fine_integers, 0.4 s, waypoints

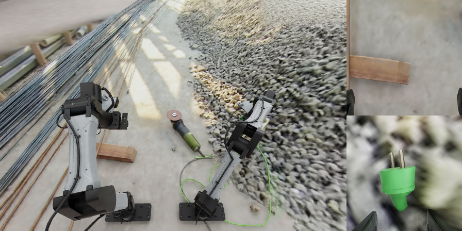R 458 -494 103, 39 -8 -92, 53 -80 29, 46. L 280 205 306, 46 -1 -89, -1 -100 1, 98. Camera -126 -58 821, 66 2 -75, 0 -100 -3
45763,-49391,10256,27524,8904,5152,4570,28011,20507,30622,30410,-196,7399,9816

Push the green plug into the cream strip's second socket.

46180,-48729,9739,27635,9210,5656,4600,28004,20503,30626,30407,-195,7398,9820
